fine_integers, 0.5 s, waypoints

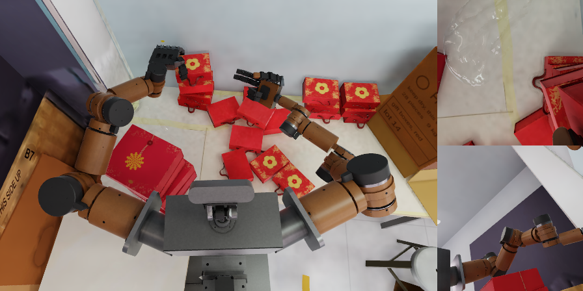R 659 -147 390, -11 73 68, -21 -68 70, 150, tips -94 -47 167, -182 -205 117, -160 -231 112, -37 -90 43, -19 -109 34. L 766 204 338, -13 -22 -97, 86 47 -22, 101, tips -84 44 166, -150 176 139, -119 192 143, -37 90 42, -19 109 35. Camera -213 -3 1569, 40 1 -92, -2 -100 -2
65921,-14721,38976,-2811,11677,27366,14994,-9403,-4675,16658,-18234,-20542,11690,-15982,-23051,11218,-3696,-9018,4319,-1943,-10934,3369,76566,20414,33829,15695,26892,-4116,10134,-8408,4438,16631,-14966,17617,13898,-11890,19190,14315,-3688,9045,4236,-1858,10919,3463

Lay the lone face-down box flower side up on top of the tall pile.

65940,-14745,38989,-2830,11695,27357,14996,-9352,-4697,16643,-18237,-20544,11687,-15980,-23050,11222,-3712,-9041,4324,-1946,-10948,3390,76917,20219,31784,15543,26877,-4274,9755,-8370,4396,16641,-14987,17627,13857,-11894,19194,14311,-3683,9047,4259,-1867,10929,3456
